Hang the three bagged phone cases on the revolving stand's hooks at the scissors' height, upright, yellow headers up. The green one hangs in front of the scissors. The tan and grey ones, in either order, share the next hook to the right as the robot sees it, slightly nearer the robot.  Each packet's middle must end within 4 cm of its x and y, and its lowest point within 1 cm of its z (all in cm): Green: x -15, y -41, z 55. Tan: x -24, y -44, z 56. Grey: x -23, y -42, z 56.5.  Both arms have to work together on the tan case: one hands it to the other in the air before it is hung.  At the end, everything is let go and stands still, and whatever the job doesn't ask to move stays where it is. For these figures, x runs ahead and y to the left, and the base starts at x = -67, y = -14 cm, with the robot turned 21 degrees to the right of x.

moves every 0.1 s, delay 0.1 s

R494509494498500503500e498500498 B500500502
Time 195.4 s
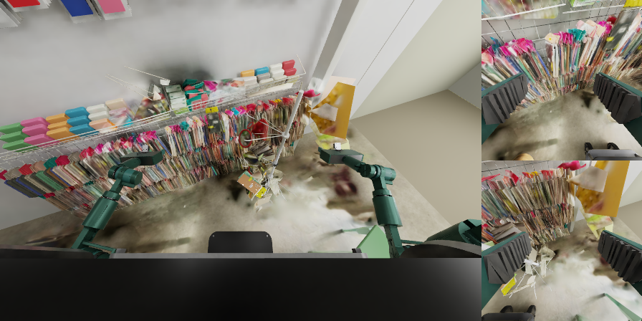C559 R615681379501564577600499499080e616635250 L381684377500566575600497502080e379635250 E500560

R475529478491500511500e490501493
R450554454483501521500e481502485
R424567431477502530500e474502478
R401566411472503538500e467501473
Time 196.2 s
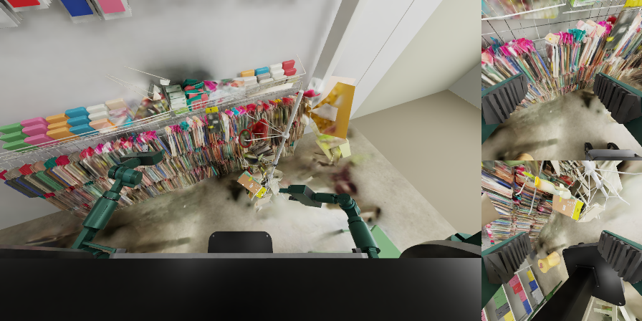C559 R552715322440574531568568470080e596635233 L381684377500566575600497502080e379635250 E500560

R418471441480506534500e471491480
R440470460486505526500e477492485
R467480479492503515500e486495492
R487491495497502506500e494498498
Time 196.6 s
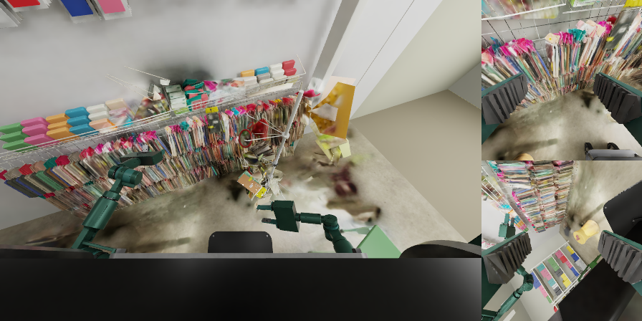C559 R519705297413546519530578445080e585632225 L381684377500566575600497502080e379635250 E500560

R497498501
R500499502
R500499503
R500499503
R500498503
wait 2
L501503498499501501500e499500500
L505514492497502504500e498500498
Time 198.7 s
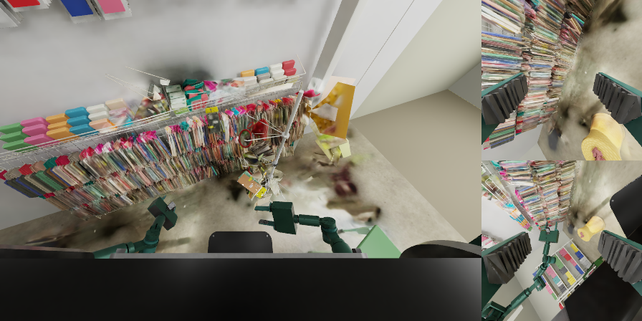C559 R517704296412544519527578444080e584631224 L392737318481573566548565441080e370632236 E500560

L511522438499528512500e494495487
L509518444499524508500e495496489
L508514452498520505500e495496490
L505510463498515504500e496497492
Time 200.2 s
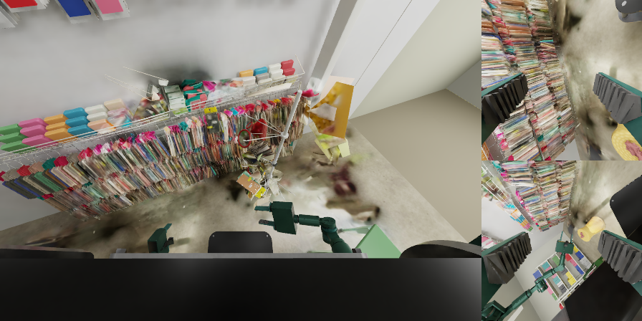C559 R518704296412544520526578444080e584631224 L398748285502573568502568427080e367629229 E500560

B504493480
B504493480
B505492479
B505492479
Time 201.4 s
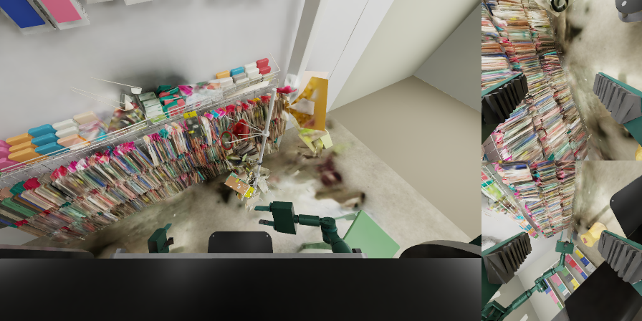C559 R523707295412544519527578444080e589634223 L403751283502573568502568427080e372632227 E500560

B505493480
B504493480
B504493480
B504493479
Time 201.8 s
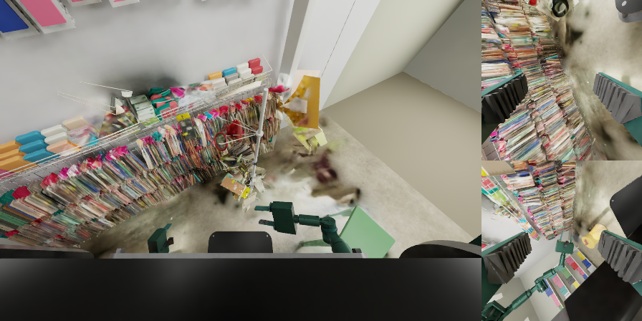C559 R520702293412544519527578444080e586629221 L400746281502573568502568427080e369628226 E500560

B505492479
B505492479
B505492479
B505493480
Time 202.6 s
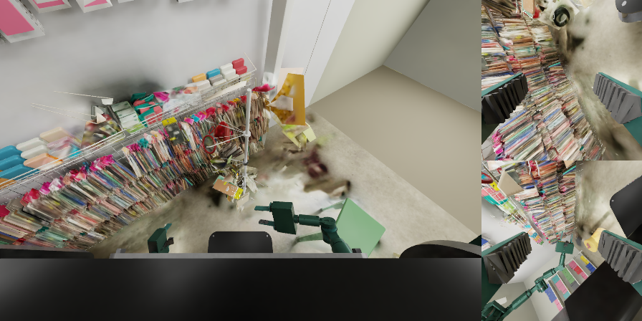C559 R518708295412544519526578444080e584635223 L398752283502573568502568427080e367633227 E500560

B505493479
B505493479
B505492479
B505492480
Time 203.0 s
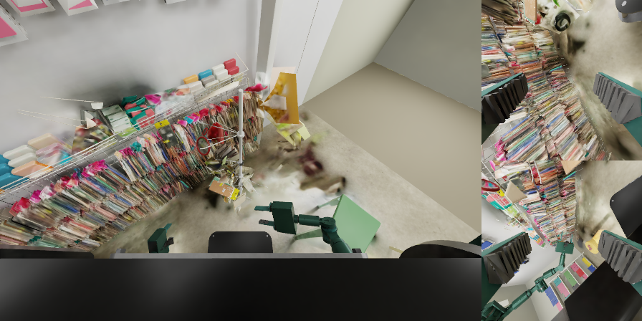C559 R522707294412544519527578444080e588634222 L402751282502573568502568427080e371632226 E500560

B505492480
B505493480
B505493480
B504493479
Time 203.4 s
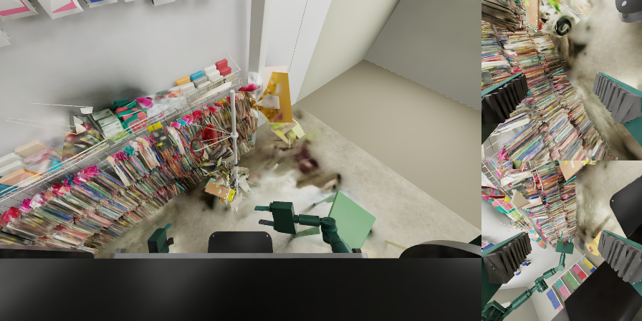C559 R521707298412544519527578444080e588634226 L401751285502573568503568427080e371633229 E500560

B504493479
B504493479
B505493479
B505493480
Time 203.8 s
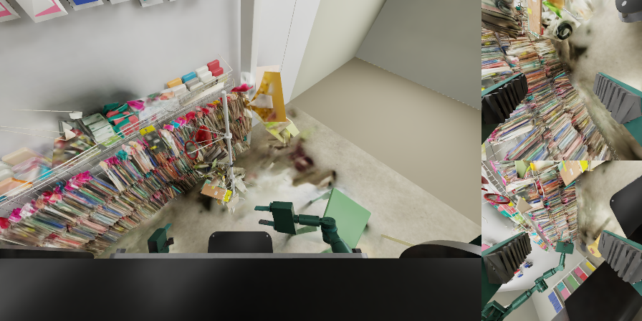C558 R521708298412544520526578444080e587636225 L401753286502573568502568427080e369634231 E500560

B505493480
B505493480
B505493480
B505493479
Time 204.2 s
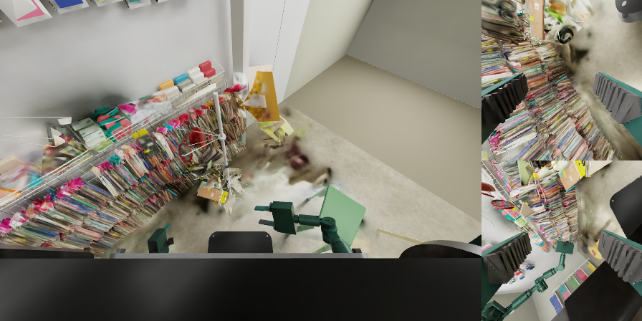C559 R520710294412544520526578444080e586637221 L400754283503573568502568427080e369635228 E500560

B504493479
B504493479
B504493479
B504492480
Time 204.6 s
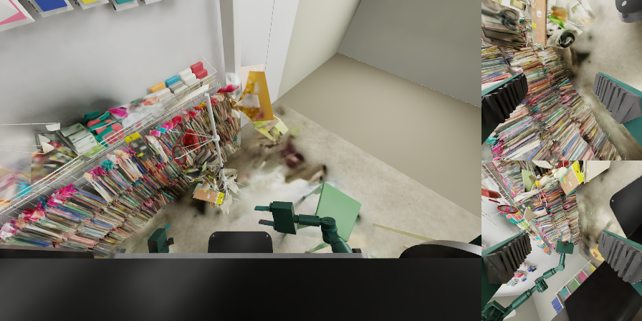C559 R519708294412544520526578444080e585636222 L399753283503573568502568427080e367634228 E500560

B505492480
B505492480
B504493480
B504493479
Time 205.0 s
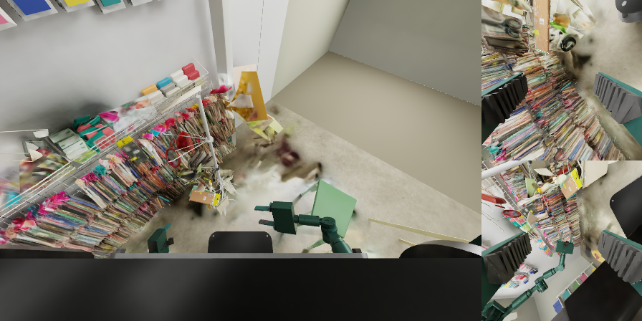C559 R522708295412544520526578444080e587635222 L402752284503573568502568427080e370633229 E500560

B504493479
B504493479
B504493479
B504493480
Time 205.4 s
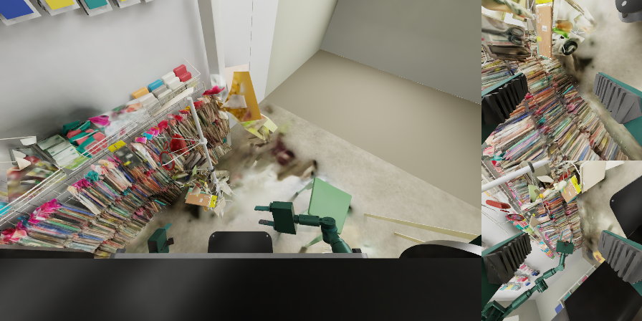C559 R524706297412544519527578444080e591633225 L404750284502573568503568427080e373632228 E500560

B504492480
B504492480
B504492480
B504492479
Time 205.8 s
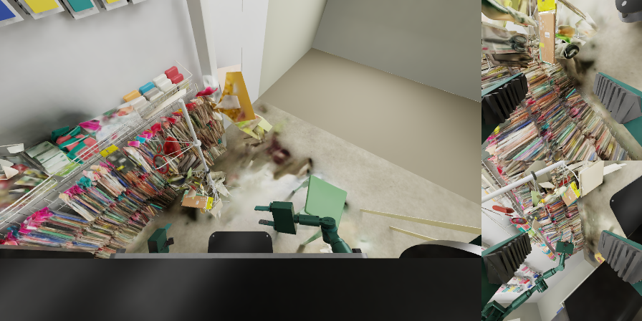C559 R521708297412544520526578444080e588635225 L401752285502573568502568427080e370633229 E500560

B503492479
B503492479
B503492479
B503492480
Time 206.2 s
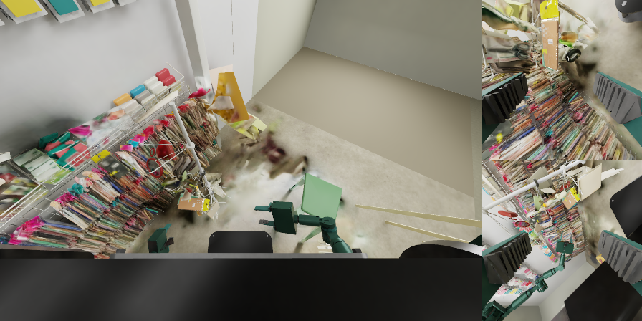C559 R520707297412544519527578444080e586634225 L400751285502573568502568427080e369632229 E500560

B503492480
B503492480
B503492479
B502494485
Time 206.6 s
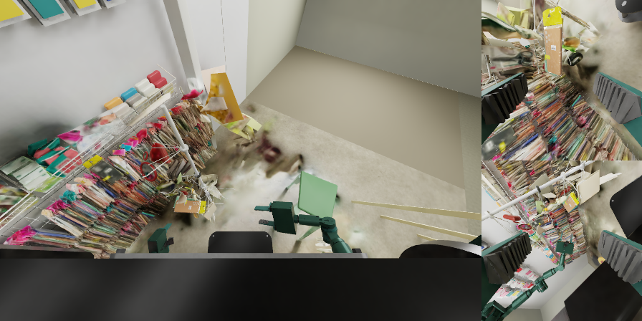C560 R521707293412544521526578444080e586634220 L401751283503573568501568427080e369632227 E500560

B501496491
hold
hold
hold
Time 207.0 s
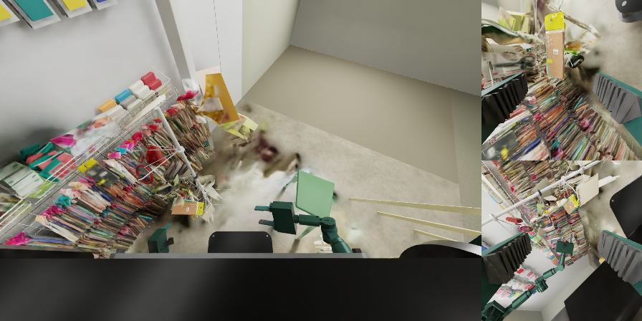C559 R524706299412544518527578444080e591634228 L404751286501573568503568427080e374632230 E500560

hold
L497510511500501501494
L493521521500501501494
L495520524
L494520525500501500494
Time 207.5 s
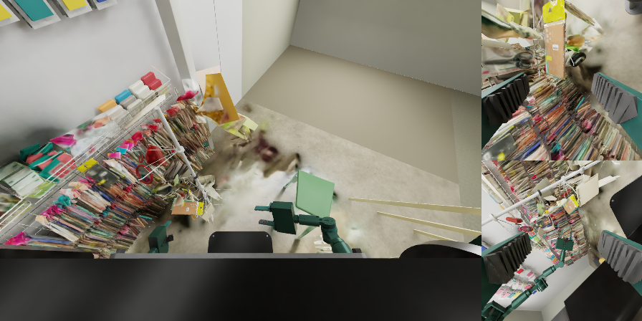C559 R524706299412544518527578444080e591634228 L401756291501573568502568427076e379634235 E500560

L494522525500501500494
L496520525
R500503499 L494524523500501500494
R500501498 L493524523500501500494
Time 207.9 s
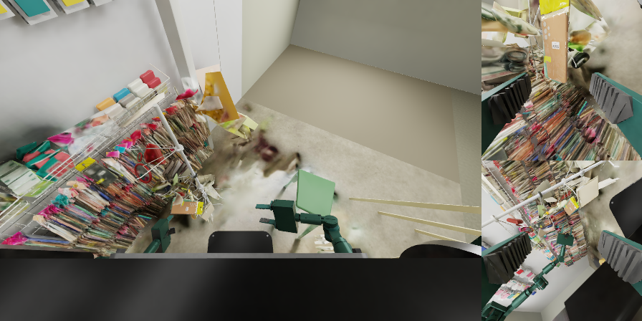C559 R521704295412544519527579445080e588635222 L396762296502573568502568427070e383638238 E500560

R500498500 L492522522
R500495500 L496514513
R500494500 L497511510500501500494
R500491500 L497511511500501500494
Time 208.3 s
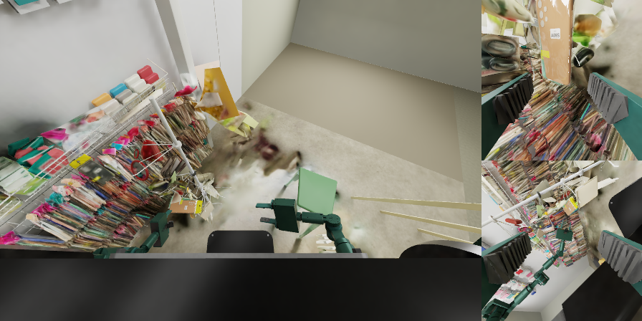C559 R519696295412544519527579445080e585631219 L390760304502573568501568427065e381636243 E500560

R500493500 L496511511
R500494500 L496508510e502509505
R500496500 L499508506
R500497499 L499506505
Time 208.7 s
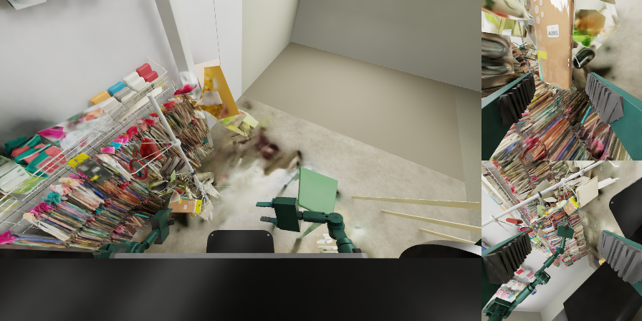C559 R519693298412544520527579444080e585631220 L391761312504573568500568427061e386637249 E500560

R500496500 L499505505
R500496500 L499505504
R500497500 L499504504
R500498500 L499504504
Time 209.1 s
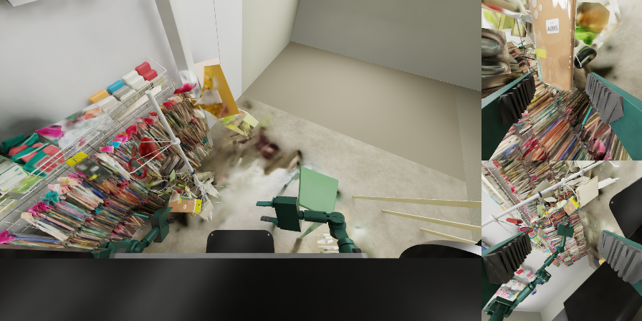C559 R519692300412544519527579445080e585632221 L389762314503573568501568427061e386638250 E500560

R500498500 L499504504e495505502
L500503502e496503501
L501501501e495502498
Le494502495
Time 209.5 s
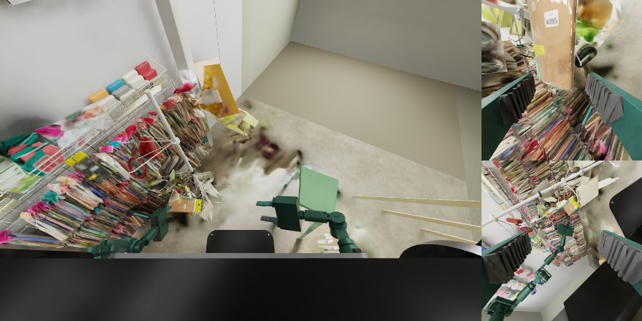C559 R519690300412544519527579445080e585632220 L388762315503574568501568426061e386638252 E500560

Le496501493
Le498501491
Le499501491
Le500501491
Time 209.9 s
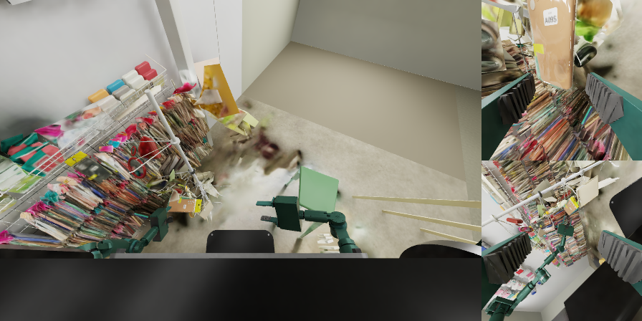C559 R519690300412544519527579445080e585632220 L387763314502574568501568426061e385638253 E500560

Le500501491
Le500501491
Le499501491
L501508507
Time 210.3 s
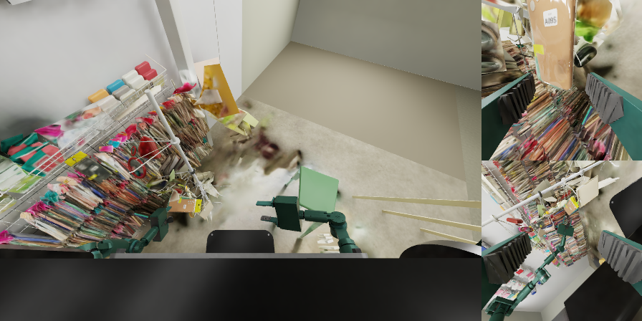C559 R519690300412544519527579445080e585632220 L388763314502574568501568426061e385638253 E500560

L502515513
R500502500 L503517516
L503517515
L503518515
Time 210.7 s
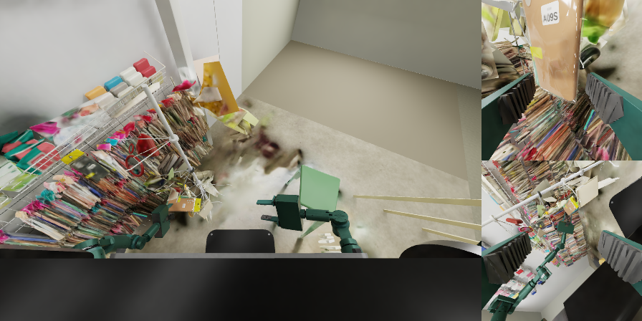C558 R519689296413544520526579444080e583635215 L390765319504573568499568427061e385641255 E500560

R500496500 L502518516500499500500
R501495500 L501510509500499500479
R501494499 L501501502500500500479
R500492500 L500497500500500500474
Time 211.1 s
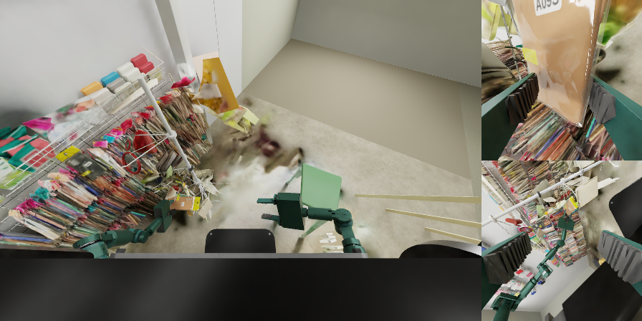C559 R526680298412544519527579445080e591630216 L397759324502572569502569427051e392636256 E500560

R500493500 L498497498500500501479
R500495500 L499496498499500500469
R500497500 L499494499499500500471
L499491499500500500460
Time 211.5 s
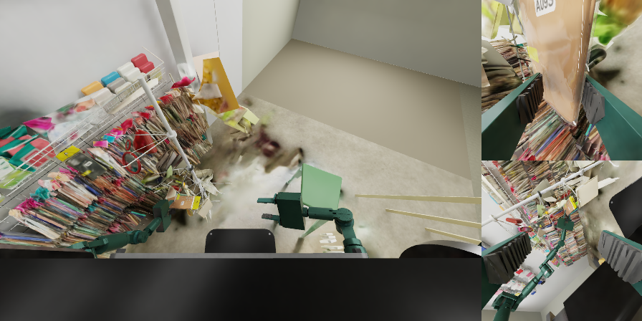C559 R526678298412544519528579445080e591630216 L397757324502572569502569428040e385636251 E500560

L499490498500500500462
L499486499500500500465
L499484499500500500468
L500480497499500500472
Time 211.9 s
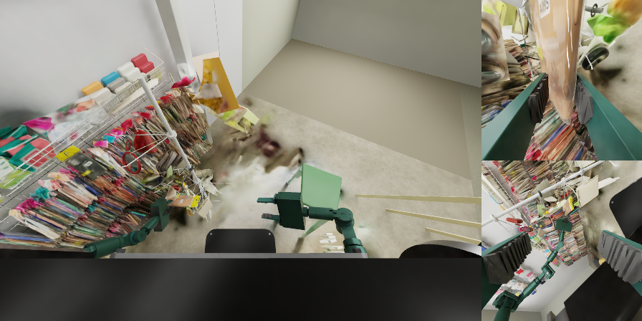C559 R526678298412544519527579445080e591629216 L397751324502572569501569428028e378635242 E500560

L498477494499499500474
L497479484500499499475
L498482476500500500475e489491468
L497490480500499500477
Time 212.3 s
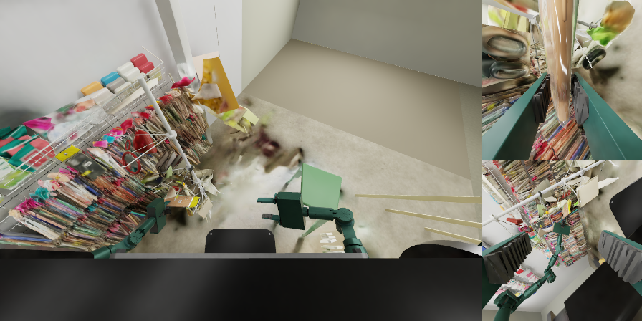C559 R526678298412544519527579445080e591629216 L397742319503573568500568427024e374633230 E500560

L498497486500499500477
L498499491500500501477
L499499494
L499498495
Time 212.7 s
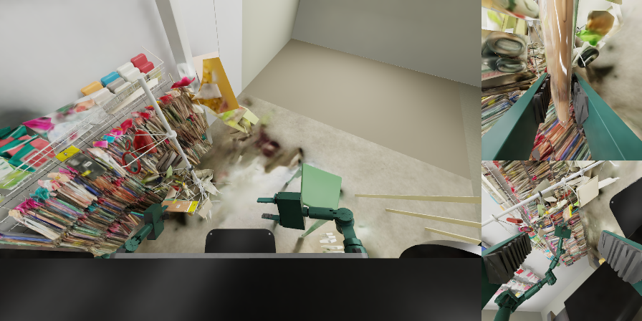C559 R526678298412544519527579445080e591629216 L397740313502573568501568427024e373630223 E500560

L499498496
L499499496
L499499496
L499499496
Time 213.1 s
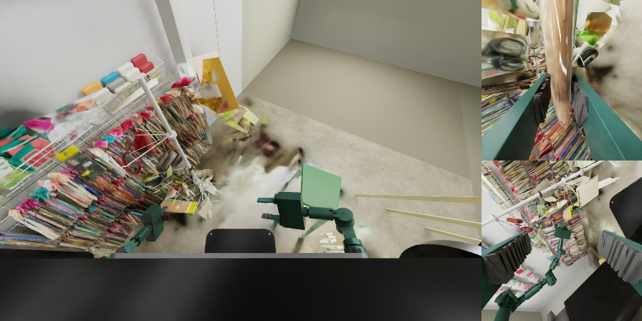C559 R526678298412544519527579445080e591629216 L397740311502573568501568427024e372630222 E500560

hold
hold
hold
hold
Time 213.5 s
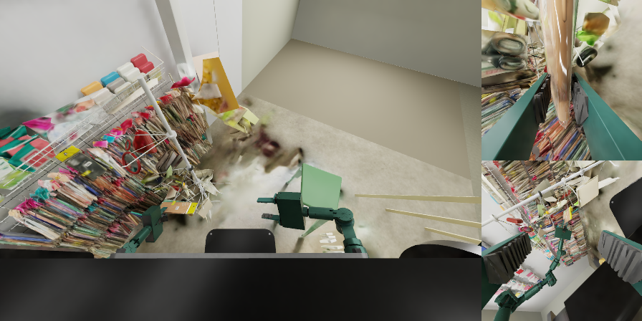C559 R526678298412544519527579445080e591629216 L396739310502573568501568427024e372630221 E500560

hold
L500502508
L500504516
L501504518
L501504518
L501506517
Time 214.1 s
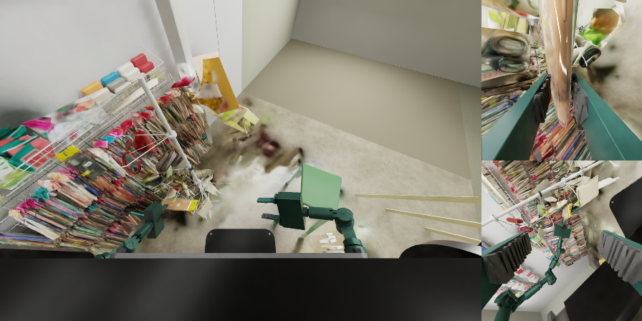C559 R526678298412544519527579445080e591629216 L397740316502573568501568427024e373631225 E500560

L501508517
L501509515
L500509513
L500505509
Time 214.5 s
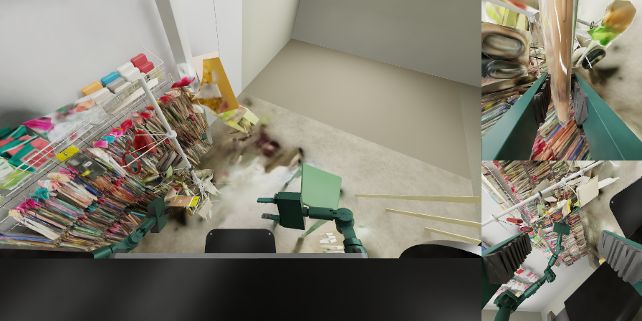C559 R526678298412544519527579445080e591629216 L397744322502573568502568427024e375633232 E500560

L500506505
L500508503
L500506503
L501503502
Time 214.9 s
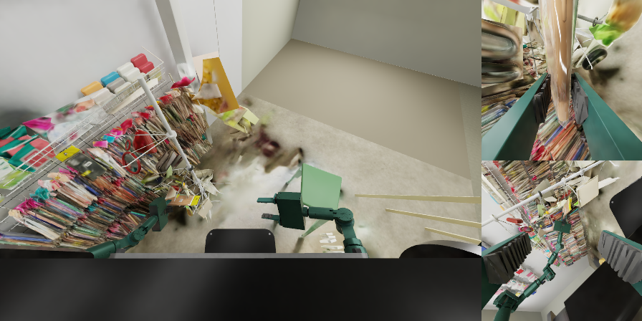C559 R526678298412544519527579445080e591629216 L397747324502573568502568427024e376634237 E500560

L501503501
L500505501
L500506501
L500505501
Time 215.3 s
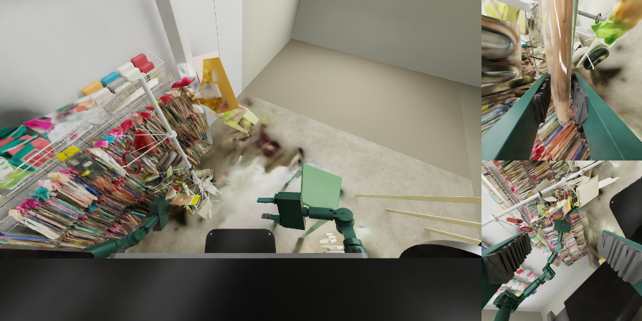C559 R526678298412544519527579445080e591629216 L397748324501572569502569428024e376634239 E500560

L501505501
L501504501
L501502501
L501502500
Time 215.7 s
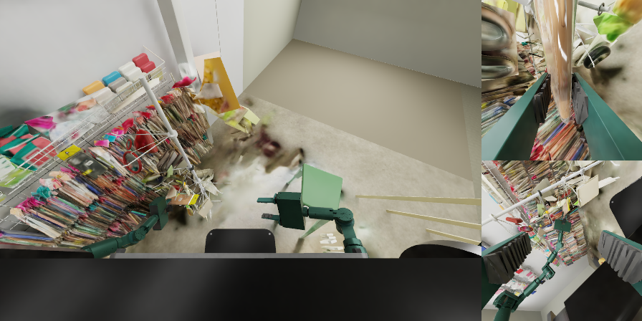C559 R526678298412544519527579445080e591629216 L396749326501572569503569428024e377635241 E500560

L501502499 B499499492
B499499491
B499499495
hold
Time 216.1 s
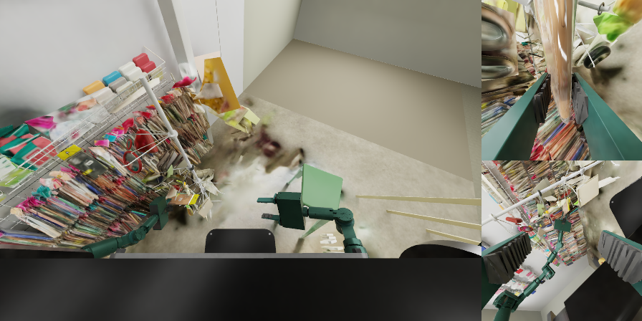C559 R526678298412544519527579445080e591629216 L396749326501572569502569428024e377635241 E500560

hold
L501501500
L501501500
L502504500499501500514
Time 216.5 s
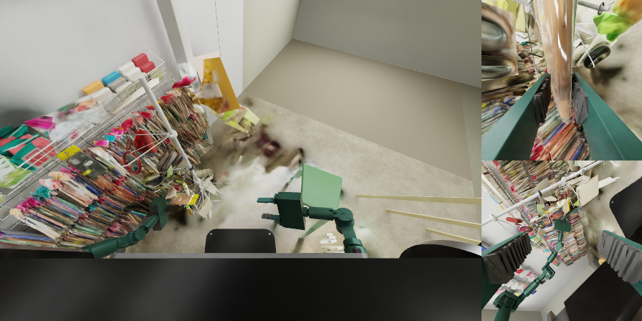C559 R526678298412544519527579445080e591629216 L396749325501572569503569428024e377635241 E500560

L502506500
L502508499500501500506
L500507501
L501508502500501500506
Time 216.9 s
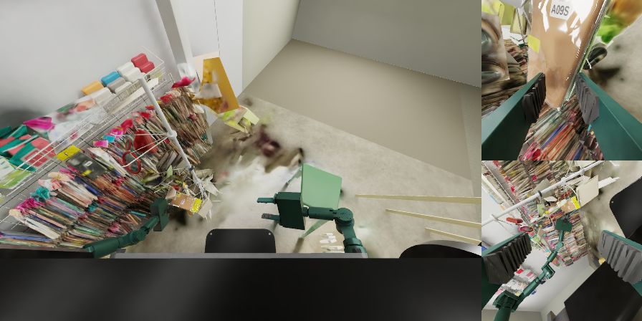C559 R526678298412544519527579445080e591629216 L396752324502573568502568427035e378635244 E500560

L501509502500500500507
L501510501500500500512
L501510502500500500509
L501509501500501500512
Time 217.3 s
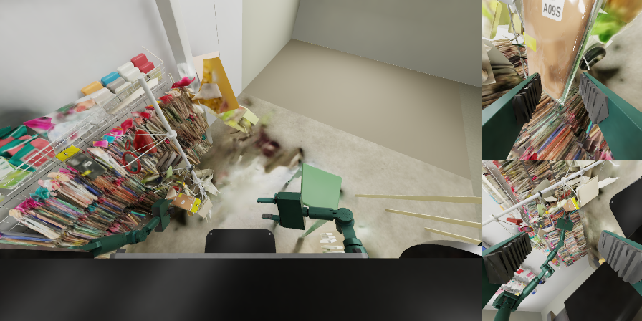C559 R526678298412544519527579445080e591629216 L396756324502573568502568426047e382636249 E500560

L502508499500501500508
L501506498500500500507
L502505498
L501497494
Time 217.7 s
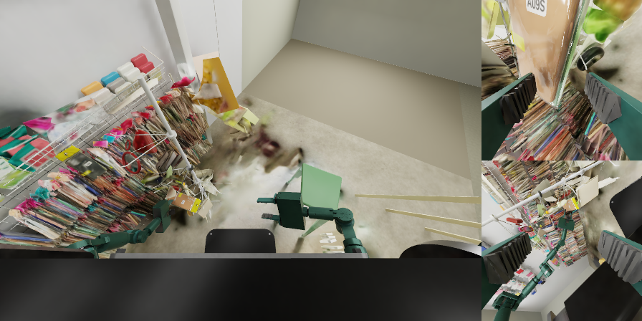C559 R526678298412544519527579445080e591629216 L396759323502574568502568426060e386636252 E500560

L501490491
L499485485
L498482482
L497490488
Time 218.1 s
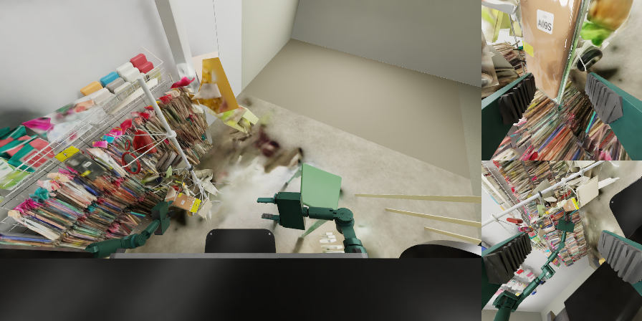C559 R526678298412544519527579445080e591629216 L398754319503573568500568427060e380635244 E500560

L497499495
hold
hold
hold
